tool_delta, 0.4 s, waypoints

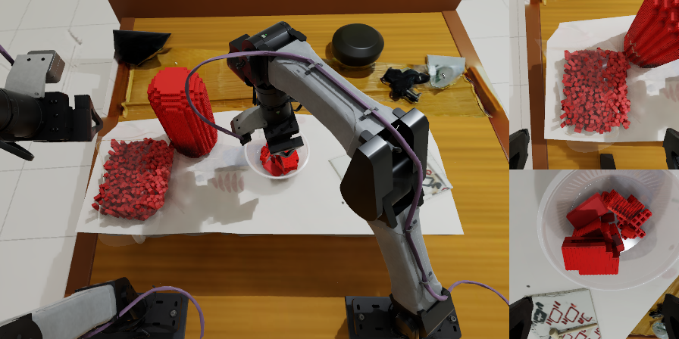R 40 558 360, 15 99 2, -21 1 98, 87. L -322 392 284, 0 88 47, 100 0 1, 90. Camera 700, -3 89 45, 100 4 0

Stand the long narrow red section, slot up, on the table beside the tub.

R495497588502485498489
